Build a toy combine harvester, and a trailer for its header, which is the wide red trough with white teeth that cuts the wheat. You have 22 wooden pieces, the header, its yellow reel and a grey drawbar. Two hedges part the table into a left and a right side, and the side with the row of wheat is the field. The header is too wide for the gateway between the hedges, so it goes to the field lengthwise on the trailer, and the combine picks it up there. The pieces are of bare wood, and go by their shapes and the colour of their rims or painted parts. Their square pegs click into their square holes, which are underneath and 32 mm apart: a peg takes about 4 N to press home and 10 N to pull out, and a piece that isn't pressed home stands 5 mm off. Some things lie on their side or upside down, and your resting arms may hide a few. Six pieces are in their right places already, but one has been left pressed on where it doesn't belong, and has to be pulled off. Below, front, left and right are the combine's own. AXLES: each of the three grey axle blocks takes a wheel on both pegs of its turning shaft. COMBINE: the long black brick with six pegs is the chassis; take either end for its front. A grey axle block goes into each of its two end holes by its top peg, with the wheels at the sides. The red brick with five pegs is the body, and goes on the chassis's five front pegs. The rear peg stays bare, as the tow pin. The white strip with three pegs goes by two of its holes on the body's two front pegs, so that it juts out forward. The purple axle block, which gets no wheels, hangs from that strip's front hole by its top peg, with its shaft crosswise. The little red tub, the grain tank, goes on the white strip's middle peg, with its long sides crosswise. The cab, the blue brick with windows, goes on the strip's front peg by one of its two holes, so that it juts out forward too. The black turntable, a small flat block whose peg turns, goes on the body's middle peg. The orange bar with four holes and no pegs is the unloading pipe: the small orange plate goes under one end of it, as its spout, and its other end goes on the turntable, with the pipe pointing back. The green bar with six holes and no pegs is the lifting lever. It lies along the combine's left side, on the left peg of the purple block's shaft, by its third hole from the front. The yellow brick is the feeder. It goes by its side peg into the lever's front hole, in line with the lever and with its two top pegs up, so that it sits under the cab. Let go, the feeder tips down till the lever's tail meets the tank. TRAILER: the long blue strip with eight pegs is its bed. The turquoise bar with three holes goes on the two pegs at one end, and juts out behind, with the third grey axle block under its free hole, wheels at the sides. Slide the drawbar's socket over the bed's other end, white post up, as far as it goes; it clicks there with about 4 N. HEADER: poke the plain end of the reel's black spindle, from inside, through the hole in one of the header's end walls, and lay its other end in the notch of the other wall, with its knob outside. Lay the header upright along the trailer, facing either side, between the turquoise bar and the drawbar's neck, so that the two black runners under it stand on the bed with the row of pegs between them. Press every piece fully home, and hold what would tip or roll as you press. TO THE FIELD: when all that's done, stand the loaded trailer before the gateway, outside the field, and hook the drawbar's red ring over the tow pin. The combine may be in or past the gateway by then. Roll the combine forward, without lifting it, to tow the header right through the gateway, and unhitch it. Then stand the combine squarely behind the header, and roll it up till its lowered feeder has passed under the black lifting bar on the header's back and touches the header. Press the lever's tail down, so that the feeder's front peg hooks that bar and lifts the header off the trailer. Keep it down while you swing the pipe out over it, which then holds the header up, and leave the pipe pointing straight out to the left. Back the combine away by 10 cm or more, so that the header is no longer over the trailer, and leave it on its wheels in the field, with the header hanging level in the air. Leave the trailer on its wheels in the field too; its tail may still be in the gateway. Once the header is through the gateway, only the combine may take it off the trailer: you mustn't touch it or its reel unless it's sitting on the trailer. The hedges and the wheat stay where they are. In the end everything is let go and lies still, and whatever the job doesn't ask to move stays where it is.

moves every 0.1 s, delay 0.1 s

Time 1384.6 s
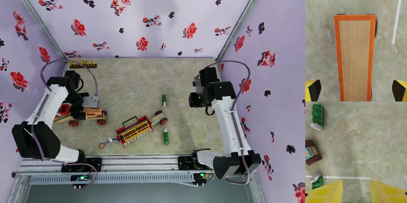C561 R555673347498595531600500508031 L414697344511599500505499400082

L505519504
L505514504
L505512503
L505511502
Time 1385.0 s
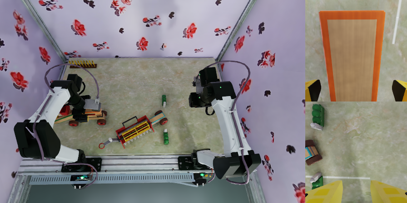C561 R555673347498595531600500508031 L414701345511599500505500400082

L505511501
L505511501
L506511501
L506511501
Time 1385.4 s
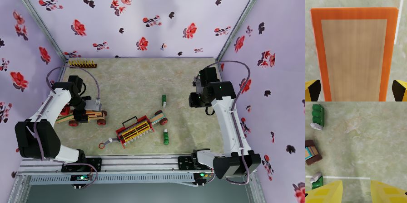C561 R555673347498595531600500508031 L414704345511599501505500400082

L506508501
L505506500
L505504500
L504503499
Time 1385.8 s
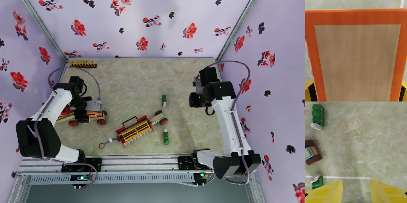C561 R555673347498595531600500508031 L415705345511599501505501400082

L504503499
L504503499
L504503499
L504503498
L504503498
L504503498
L504502499
L504502499
L503502499
L503502499
L503502499
L503502499
L503502499
L503502499
L502502499
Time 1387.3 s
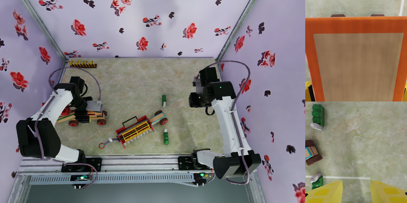C561 R555673347498595531600500508031 L415706345512599501505501400082

L501501499
hold
L500500499500500500460
L500500499500500500460
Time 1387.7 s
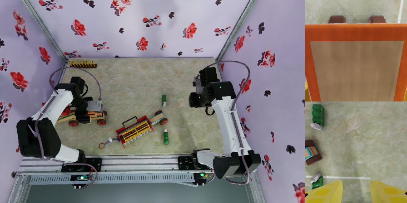C561 R555673347498595531600500508031 L416706345512599501505500400072

L500500500500500500460
L500500500500500500460
L500499500500500500468
L500500500501500500470
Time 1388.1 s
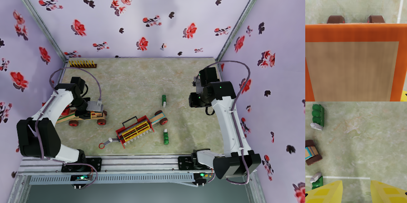C561 R555673347498595531600500508031 L416706345512599501505500400031

L500500500501500500470
L500500500501500500470
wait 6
L500494500
L500488501
L501481502500499500490
L501475504500498500490
L503474513500490500490
L503477522500484501490
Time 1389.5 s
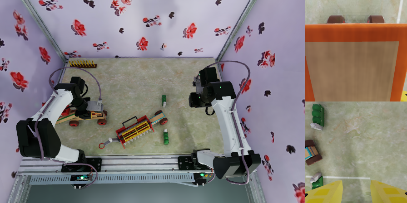C561 R555673347498595531600500508031 L416705345513599501507500400031

L504482529500478502490
L504485530500475502490
L503484531501473502490
L502483533502473503490
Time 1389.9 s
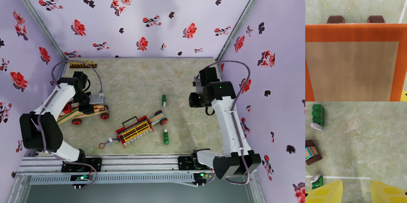C561 R555673347498595531600500508031 L419704352514599501525498403031

L502483535502472503490
L502484536502472503490
L502484535502472504490
L501484533503472504490
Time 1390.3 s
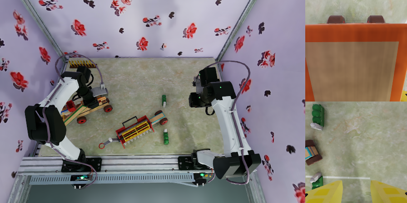C561 R555673347498595531600500508031 L422703362514599503552496414031

L501484532503472504490
L500485531503471504490
L500485532503471505490
L501485531502471505490
